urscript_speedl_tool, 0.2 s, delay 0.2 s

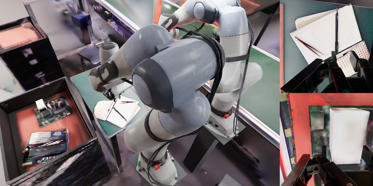R 143 914 1156, -9 100 3, -82 -6 -57, 66. L -128 788 630, 0 100 0, -74 0 -67, 30. Camera 940, 0 76 65, 100 0 0

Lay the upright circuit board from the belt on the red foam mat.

speedl(in_tool([-0.006, 0.006, -0.103, 0.00, 0.00, 0.00]), a=5) # right
rq_move(65) # right
speedl(in_tool([0.000, 0.000, 0.000, 0.00, 0.00, 0.00]), a=5) # left
rq_move(168) # left
